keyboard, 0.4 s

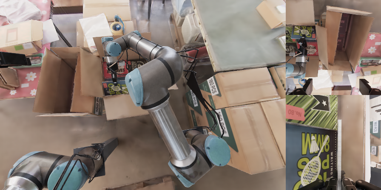R -145 849 306, 10 71 -70, 11 -71 -70, 6. L -356 329 176, -8 88 46, -99 -1 -14, 87. Camera 850, 7 96 25, 100 -7 0

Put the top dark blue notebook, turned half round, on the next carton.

R> d7 r74 w9 x6
